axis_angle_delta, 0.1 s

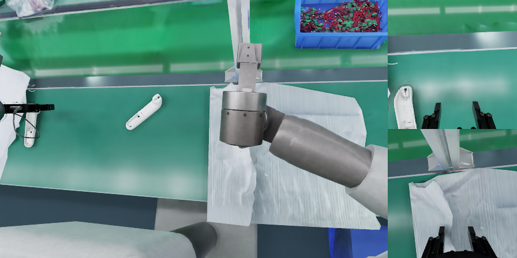R 369 -183 88, 38 5 -92, -9 -99 -9, 38. L 386 439 86, 40 -7 -91, -2 -100 7, 51. Camera 138 -206 697, 28 23 -93, 8 -97 -21

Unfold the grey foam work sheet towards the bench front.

right position: -0.2 3.0 -0.3; rotation: 0.84 -0.37 0.41 3.6; gripper: 3.8
left position: 0.0 0.0 0.0; gripper: 5.2
